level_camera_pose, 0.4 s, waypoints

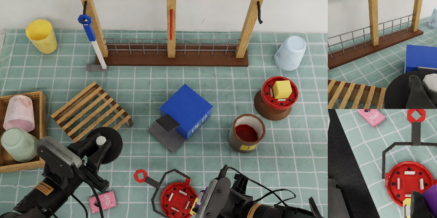R 66 705 112, -57 76 32, 44 -4 90, 30. L -141 662 226, 56 26 78, 81 0 -58, 21. Camera 862, -2 91 41, 100 2 0
R517676278443576532544496590030 L465665307556526578581500442021

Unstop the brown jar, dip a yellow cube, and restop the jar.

R515677279443576532544496590022 L465665307556526578581500442009
